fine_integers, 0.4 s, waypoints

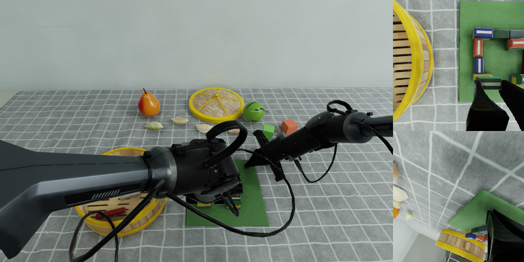R 382 -130 19, 10 60 -79, -89 -30 -34, 0. L 263 5 63, 32 2 -95, -2 -100 -2, 31. Camera 4 27 507, 73 -1 -68, -1 -100 0
38240,-12988,1930,-21173,13624,3399,0,26314,477,6305,-30806,324,-5034,3094

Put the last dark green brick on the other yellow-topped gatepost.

38240,-12988,1930,-21173,13624,3399,0,26318,242,5201,-30835,266,-4776,2511
